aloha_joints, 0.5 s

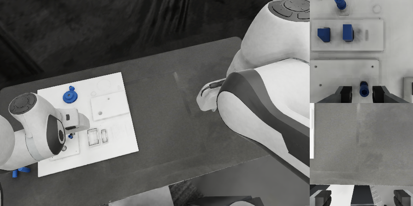R joints 1 -37 -1 -158 -1 119 46, 325 -249 316, -4 -1 -100, -1 -100 1, 77. L joints 2 25 0 -140 0 165 50, 480 269 51, 1 0 -100, -4 -100 0, 24. Camera 167 8 790, 41 -12 -90, -30 -95 -1
[0.037, 0.429, 0.002, -2.437, -0.004, 2.878, 0.870, 0.31, 0.012, -0.652, -0.009, -2.763, -0.014, 2.074, 0.803, 0.99]

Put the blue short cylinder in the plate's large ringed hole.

[0.186, 0.260, 0.015, -2.555, -0.026, 2.827, 1.057, 0.31, 0.012, -0.652, -0.009, -2.763, -0.014, 2.074, 0.803, 1.00]
